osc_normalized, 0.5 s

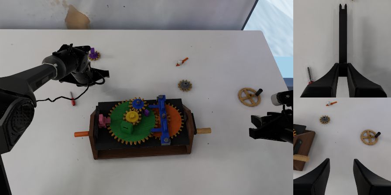R 237 -313 197, 65 14 -74, 20 -98 -1, 39. L 459 197 45, 32 6 -95, 14 -99 -1, 14. Camera 2 4 683, 52 -3 -85, -2 -100 2

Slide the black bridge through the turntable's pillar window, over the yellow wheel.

[0.000, 0.000, 0.000, 0.000, 0.000, 0.000, 0.20, 0.005, 0.000, 0.004, 0.000, 0.000, 0.000, 0.90]
